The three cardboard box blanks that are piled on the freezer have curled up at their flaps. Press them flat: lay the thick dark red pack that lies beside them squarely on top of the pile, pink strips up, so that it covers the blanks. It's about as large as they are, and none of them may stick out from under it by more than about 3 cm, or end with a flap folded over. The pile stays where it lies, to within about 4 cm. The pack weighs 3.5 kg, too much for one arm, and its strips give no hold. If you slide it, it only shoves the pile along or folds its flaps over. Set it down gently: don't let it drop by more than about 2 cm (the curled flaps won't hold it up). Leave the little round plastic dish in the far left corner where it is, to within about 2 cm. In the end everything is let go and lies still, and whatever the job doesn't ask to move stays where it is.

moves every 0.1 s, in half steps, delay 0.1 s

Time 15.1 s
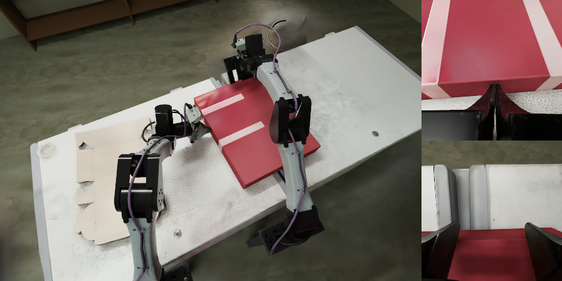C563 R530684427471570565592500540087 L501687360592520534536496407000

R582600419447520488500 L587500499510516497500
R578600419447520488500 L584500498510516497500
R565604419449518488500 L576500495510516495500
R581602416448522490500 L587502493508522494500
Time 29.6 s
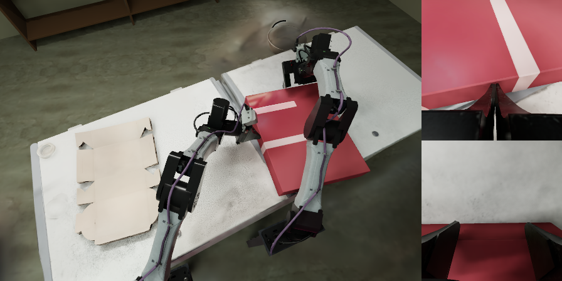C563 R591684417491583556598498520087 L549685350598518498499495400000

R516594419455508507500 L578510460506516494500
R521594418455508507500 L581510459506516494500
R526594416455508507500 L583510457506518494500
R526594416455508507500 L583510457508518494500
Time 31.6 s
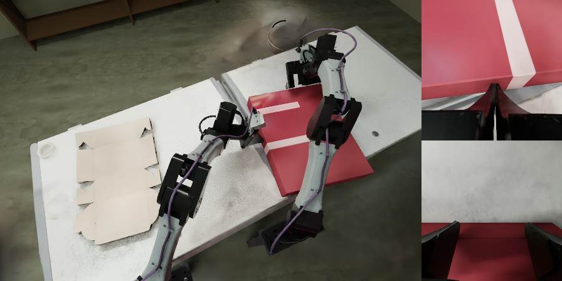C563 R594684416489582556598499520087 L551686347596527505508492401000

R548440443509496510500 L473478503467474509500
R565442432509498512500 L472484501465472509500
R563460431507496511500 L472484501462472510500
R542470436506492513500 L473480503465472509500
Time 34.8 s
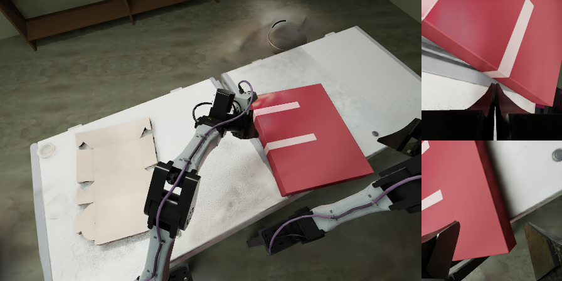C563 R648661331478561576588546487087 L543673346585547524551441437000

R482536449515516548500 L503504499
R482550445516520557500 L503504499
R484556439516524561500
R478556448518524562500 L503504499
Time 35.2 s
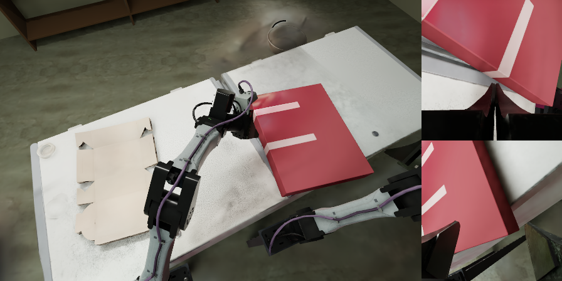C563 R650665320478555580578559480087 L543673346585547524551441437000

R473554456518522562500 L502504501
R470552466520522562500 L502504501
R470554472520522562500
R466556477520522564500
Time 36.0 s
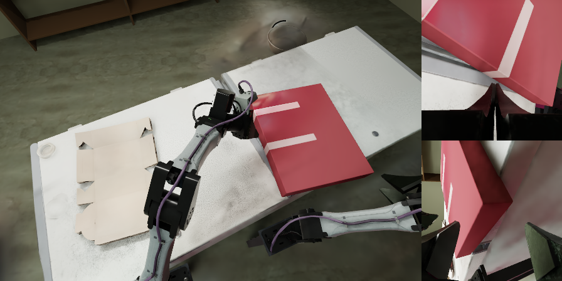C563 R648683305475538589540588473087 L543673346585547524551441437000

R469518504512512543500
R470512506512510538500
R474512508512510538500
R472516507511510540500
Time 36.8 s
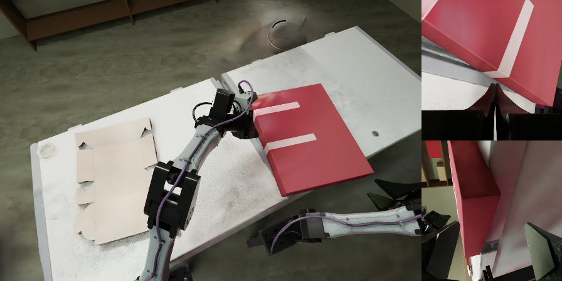C563 R645691304472532591523594474087 L543673346585547524551441437000

R479506505509510533500
R483500507509510529500
R485494507508510526500
R485494507508508524500
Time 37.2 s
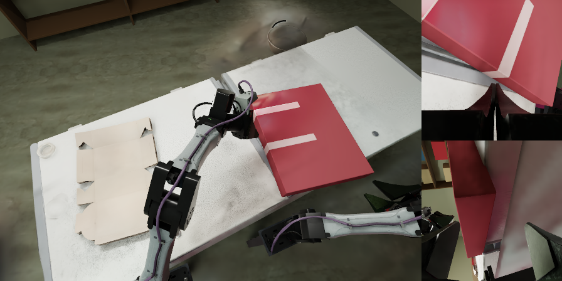C563 R644693303471530591517595475087 L543673346585547524550441437000

R485494507508508524500
R484494509508508526500
R485496507507506522500
R485494505504504518500 L501504498
R487490502504502514500 L501504498
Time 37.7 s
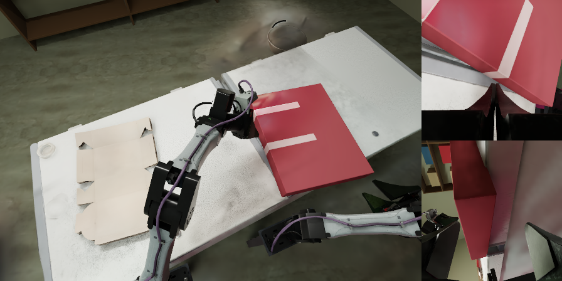C563 R643694304472526592512596476087 L543672347585547524550442436000

R489486500502502511500 L499504497
R492488499500500511500 L498504499
R489488500500500511500 L499504497
R491488501500500511500 L501504498
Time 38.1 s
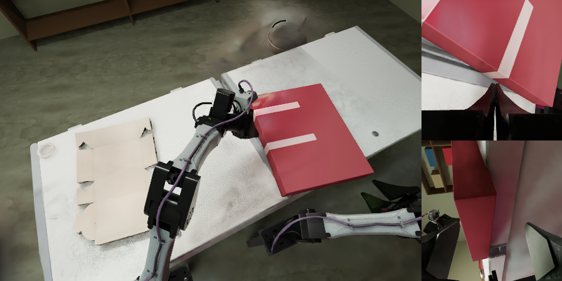C563 R643694304473524593510597478087 L543672347585547524550442436000

R491488501500500511500 L501504498
R492488499499498510500 L499504497
R492488499499498510500
R492488499499498510500
R492488499499498510500
R492488499499500510500
R492488499499498510500
R492488499499498510500
R492488499499500508500
R492488499499500510500
R492488499499500508500
R492488499499498508500
R492488499499498508500
R481480519503500510500 L496502501489488500500
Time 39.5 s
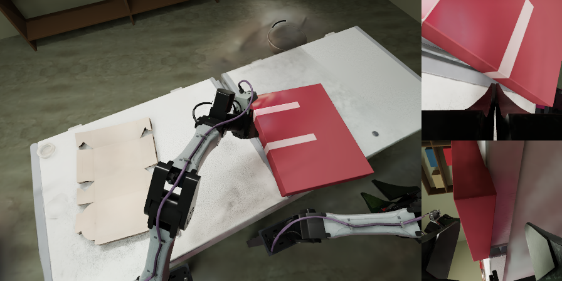C563 R643694304473524593509597477087 L543673347585547524550442436000

R471470539505500510500 L491502501481476500500
R468470561507500509500 L486500504473464499500
R483468579511502498500 L484490509472456496500
R497472586513504488500 L483470517477452494500
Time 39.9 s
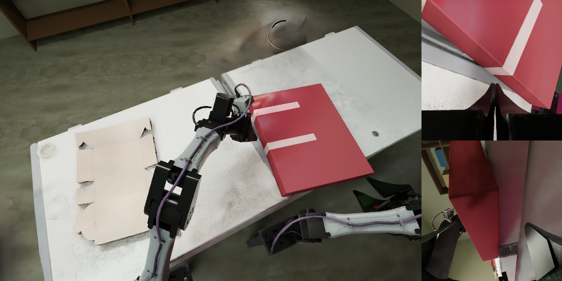C563 R637694306470521593499597478087 L543677345583550525555436446000

R507484583514506479500 L486450522482452491500
R520498564513508471500 L486434527484450490540
R527504550512508466500 L487424531488448487540
R535506534512508462493 L484426533488448485540
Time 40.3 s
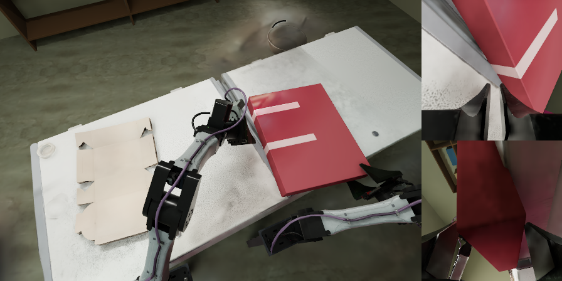C563 R631690318467516593488597479087 L540682345576555533564428474025

R536504524512506462493 L482434532486448485540
R534504518512504460460 L482438534486448485540
R532502518512504462460 L481436536487446483525
R531502513512504460460 L480434538490446481507
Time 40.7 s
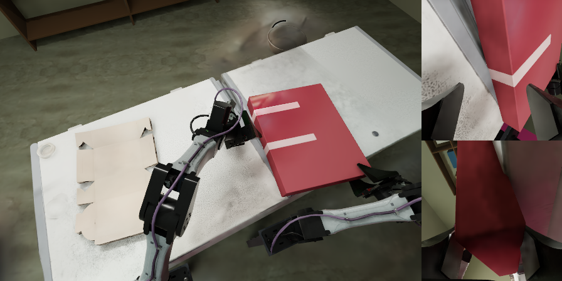C563 R631691320468516593489597479063 L539681347570557542564423498083

R534496512512504466460 L480430539490446480500
R534476512515506471460 L485430535499458485500
R534460512519508475460 L489430530506472489500
R534448512520508480460 L491432524511482493500
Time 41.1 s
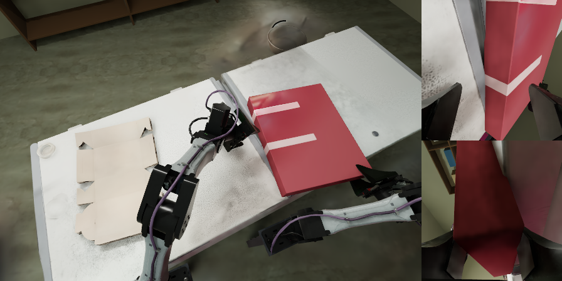C563 R632691320469516594494598481058 L537681350564558550557420519087

R536442513519510488490 L493434519512488496500
R535434515514510496490 L494436517514490496500
R531428515509512503490 L494436517514492496500
R530424517506514506490 L495442513514494496500
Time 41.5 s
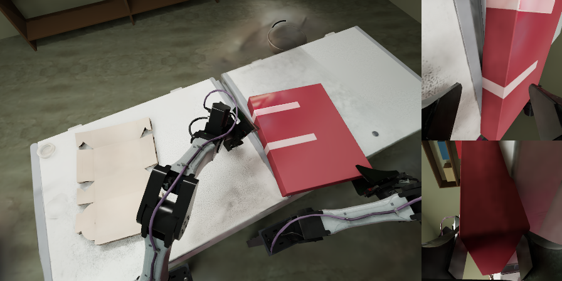C563 R632691320468515593504599485056 L536679351563557553556420521087

R530418517504514506490 L497460509510496497500
R530414517504514506490 L496486505
R530408517502514505490 L497506501
R528406516502514505490 L498512499
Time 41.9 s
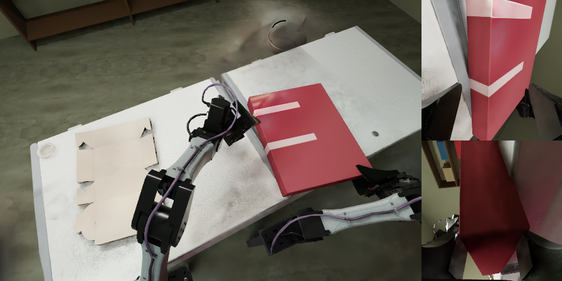C563 R632691320467516593504599484056 L536671353563553558553417517087

R526408516504514506490 L498512499
R527414514506514506490 L499512497
R527418514507514505490 L499512497
R525420513509514505490 L498510499
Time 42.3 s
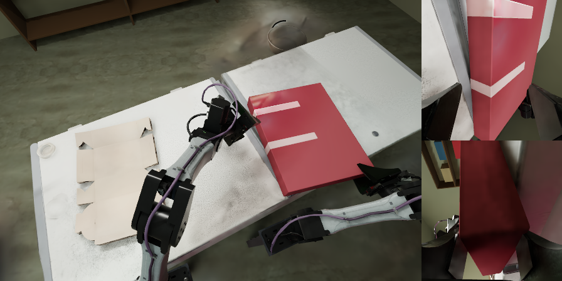C563 R633689320467518593505598483056 L536671353563553558554417517087

R524420515509514505490 L500508500
R525422513509514505490 L500508500
R522426514509514505490 L500508500
R521436512511514506490 L500508500
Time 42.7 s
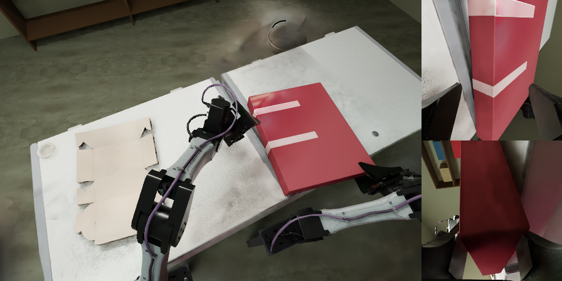C563 R633686321467520592505598481056 L536671353562553557554417518087

R519450511510514508490 L500508500
R518464509512512508490 L500508500
R516470508512512508490 L500506500
R517472506512512508490 L500506500
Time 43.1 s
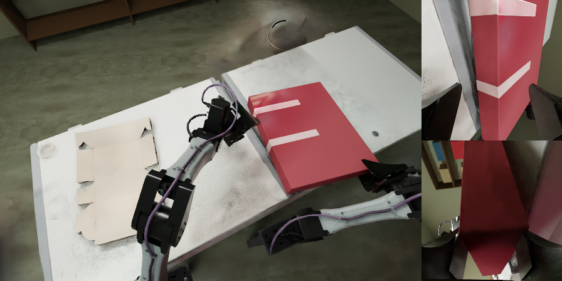C563 R633683322467520592506598480055 L536671353562553557554417518087

R516472508510512508490 L500506500
R514474507510512508490 L500506500
R513476505510510508490 L499506502
R511476504510510508490 L500506500
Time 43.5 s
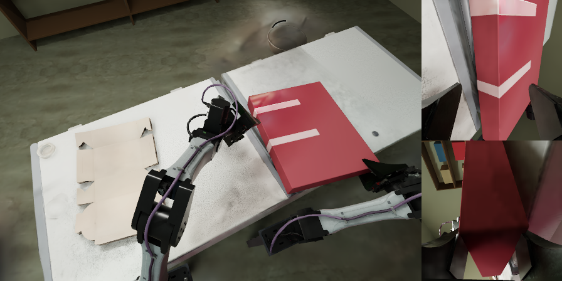C563 R634682322468519593505598481054 L536671353562553557554417518087

R511476504508510507490 L497506501
R509478505508510507490 L497506501
R508480503508508507490 L500506500
R507480505508508507490 L500506500
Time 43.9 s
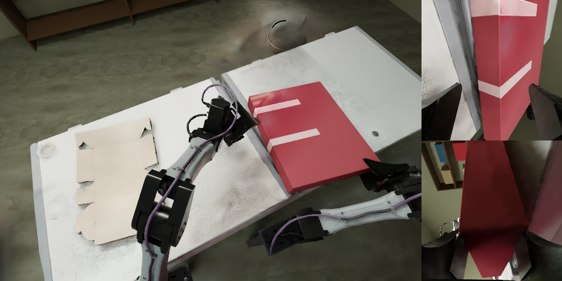C563 R634682322469519593505598482054 L536672353562553557554418518087

R507480505508508507490 L500502500
R507480505508508507490
R507480505508508507490
R507480505508508507490
R504472499503506503490 L496500501495490496500
R499462496500504500490 L490498503491478490500
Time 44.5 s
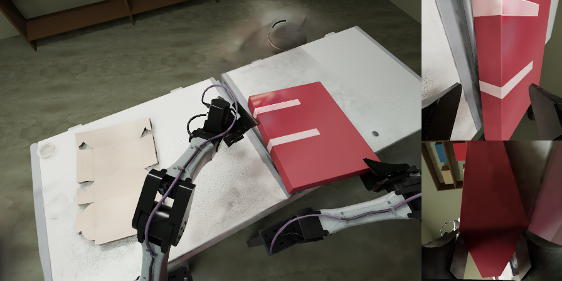C563 R634682322469519593505598482054 L536672353562553557554418518087

R497444497496502499490 L485500505486468485500
R494428498492500499490 L483494507485462482500
R491422501488498498490 L486478514489460477500
R486424504486494497490 L488462521494458475500
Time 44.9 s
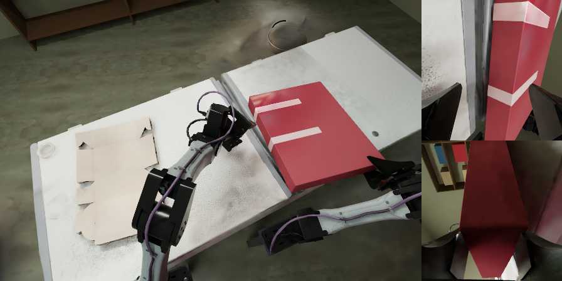C563 R635677322470520593506598480054 L534677352557557559548419532087

R485428507485494495490 L491454526497458471500
R485426514485494495490 L494450528497458471500
R486418522484494490490 L499448533500458470500
R487412529485496488490 L500450536500458470500
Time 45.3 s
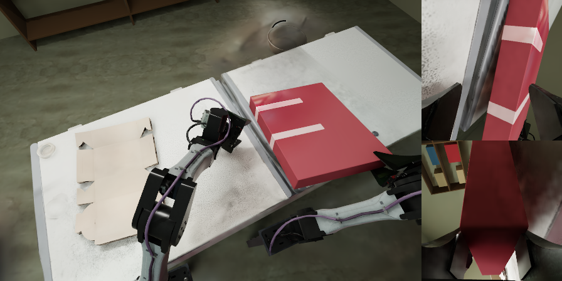C563 R634666322469529591508596472054 L531679356549558565530418549087

R485408535483496488490 L502460541500460470500
R485412535483496488490 L507470541499464472500
R491434531491496488490 L512476532502474477500
R488442528491496490490 L518484534502478482500
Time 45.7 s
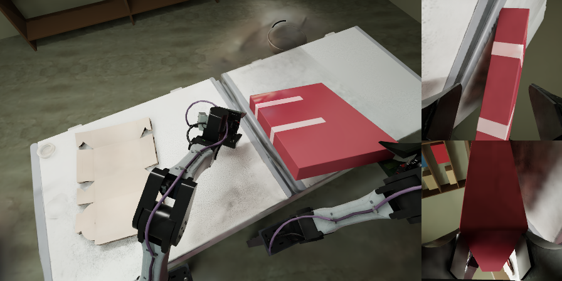C563 R632654324469541586510591460053 L529676361542555572510418556087

R487450525491498490490 L521482537505482485500
R482448526488498492490 L523476538507484486500
R484454522490500492490 L521472531508488488500
R484462522489498494490 L520474528510492491500
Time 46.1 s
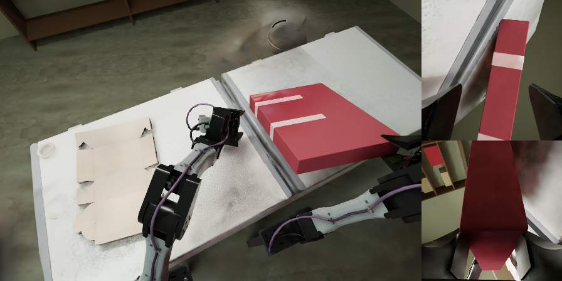C563 R630649326470546583510588454053 L530679365538555574501419559087

R484470520491498497490 L520474526510494491500
R484472520490498499490 L522476527509496493500
R481474519489498500490 L524478523509496493500
R479474518487498502490 L522478523508496494500
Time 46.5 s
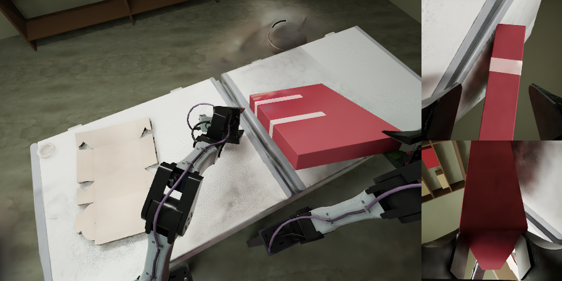C563 R629645327471550581510586451053 L530679368537554576497419559087

R479476516486498504490 L522480521508496494500
R480478514488498504490 L521480518508498494500
R483484513490498503490 L519480511508498496500
R483488513490498503490 L518478509510500497500
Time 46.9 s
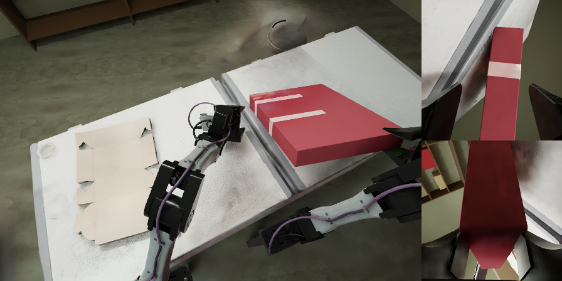C563 R628643328471553580511585448053 L531680370537553576495419559087

R483490511492498504490 L518474509510500497500
R485492512492500504490 L518474509510500497500
R485492512492498504490 L518474509510500497500
R483492511492498504490 L517478506508500496500
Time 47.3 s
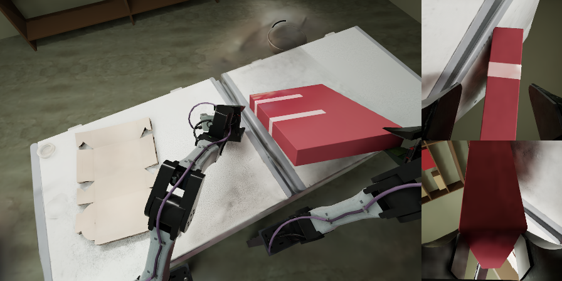C563 R628642328471554579511584447052 L531679370537553577494419558087

R488494509495500502490 L511484504505500498500
R489498507 L503494503
R492502506 L499498504
R494506504
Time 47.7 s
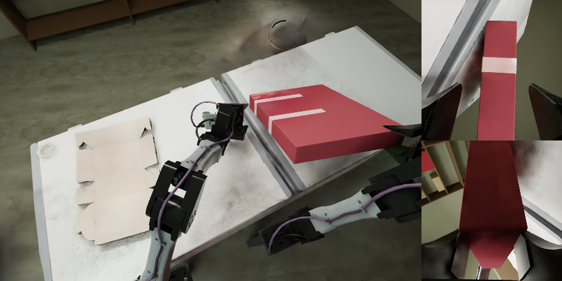C563 R627641328472555578510583445052 L534677371538550578493417556087

R496508505
R496508505
R496508505
R496508505 L526502511
R497508503 L554502521497500503500
R497508503 L567506522494500504500
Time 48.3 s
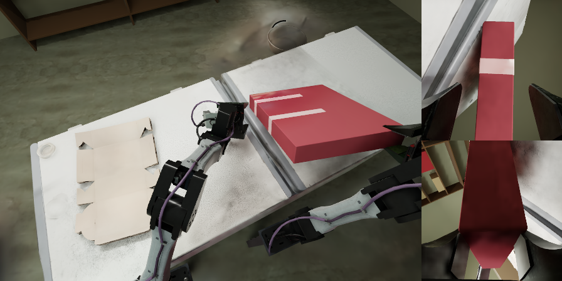C563 R627640328472556578510583445052 L535676373537548579493416554087

R497508503 L572526519490500505500
R496508505 L565548521487500506500
R497508503 L548558526485498507500
R497508503 L538558524487496508500
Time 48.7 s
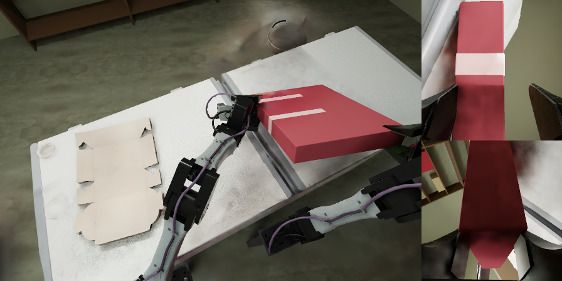C563 R627640328472556578510583445052 L547674379539545580492415552087

R497508503 L535552521489496507500
R497508503 L523540508492496506494
R497508503 L515534495494498506494
R497508503 L518532479492504506460
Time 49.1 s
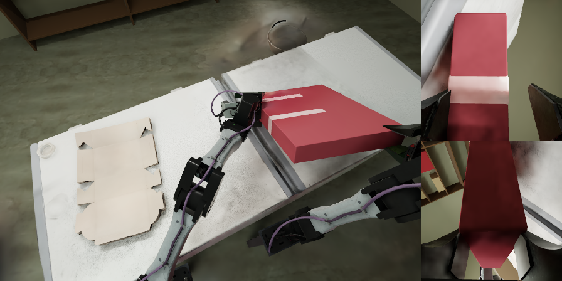C563 R627640328472556578510583445052 L551678386536545582490415551083

R497508503 L519528477492504504460
R497508503 L522516480497506503460
R499508502 L523502483500506500460
R499508502 L523502483498506499460
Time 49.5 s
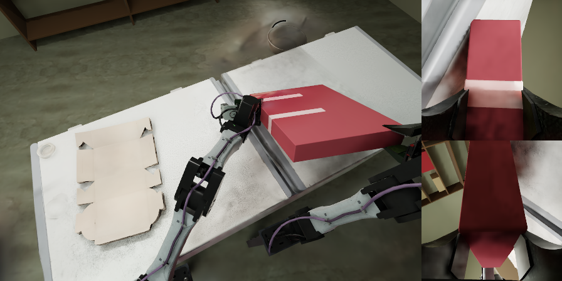C563 R627640328471556578510583445052 L551682385534549581492416554053

R499508502 L521502482498506499460
R499508502 L521502482498506499490
R499508502 L521502482498506499490
R499508502 L523502483498506499490
R499508502 L524472487506506496490
R499508502 L525442490512506491490
R499508502 L526414492517506487490
R499508502 L527386497525506483490
R499508502 L527388497524506485490
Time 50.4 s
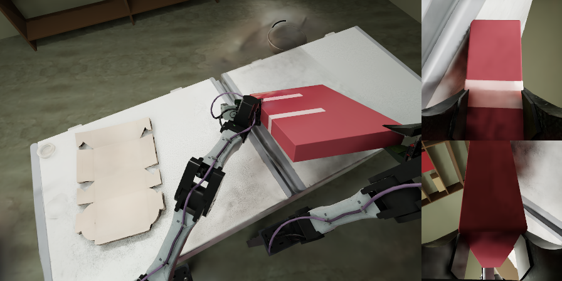C563 R627640328471556578510583445052 L551682385534548581492416554052

R499508502 L527388497522506485490
R499508502 L527388497522506485490
R499508502 L527388495522506485490
R499508502 L527388497522506485490
R499508502 L527388497522506485490
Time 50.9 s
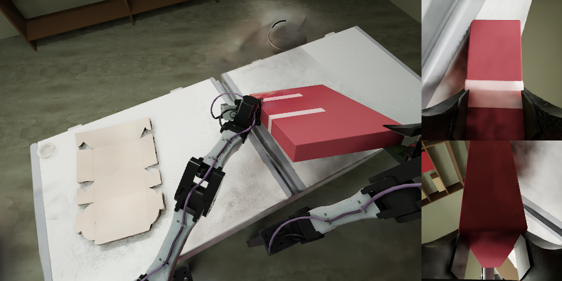C563 R627640328471556578510583445052 L551682385534548581492416553052

R499508502 L524376498525506483490
R499508502 L523362500528506482490
R499508502 L523364500528506482490
R499508502 L523366500525506483490
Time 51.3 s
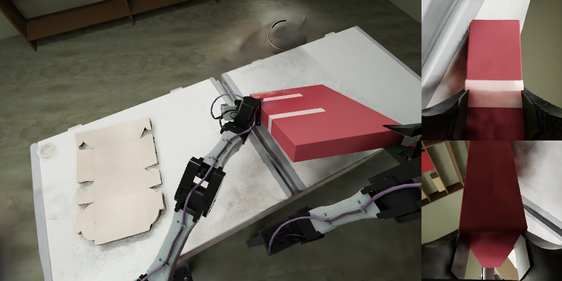C563 R627640328471556578510583445052 L551682385533547582491415552052

R499508502 L523366500525506483490
R499508502 L523366500525508483490
R499508502 L523366500525508483490
R499508502 L523366500525508483490
R499508502 L523368502525506483490
R499508502 L523368502525506483490
R499508502 L523368502525508483490
R499508502 L523368500525508483490
R499508502 L523368500525506483490
R499508502 L523368500525506483490
R499508502 L523368502525508483490
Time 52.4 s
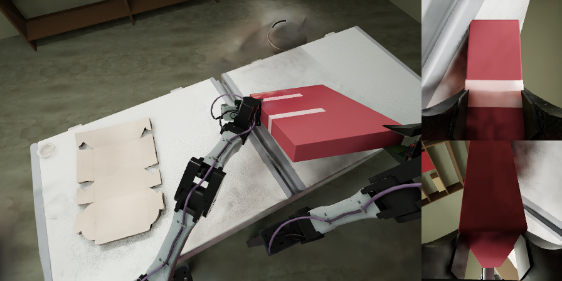C563 R627640328471556578510583445052 L551682385533547582491415552052

R499508502 L523368502525508483490
R505506498502500494490 L504382508522502487490
R508504494504500489490 L485394514518498492490
R514502490507500481490 L465408520515494495490
R519500488509502476490 L448420526513490498490
R503502484509500476490 L434426519511490500490
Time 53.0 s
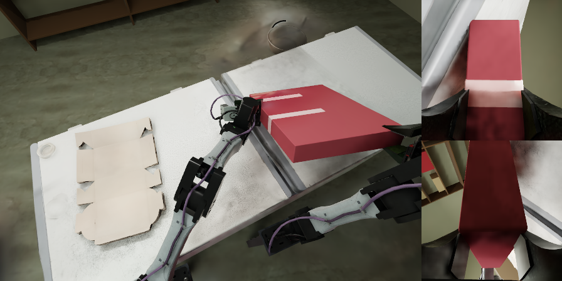C563 R627641328472556578510583445052 L550682385533546582491415552052

R488504481508498477490 L421430512511490500490
R473504480509496480490 L409432510511490498490
R464506483509492482490 L405434511513492498490
R459508490510490484490 L401438516513494498490
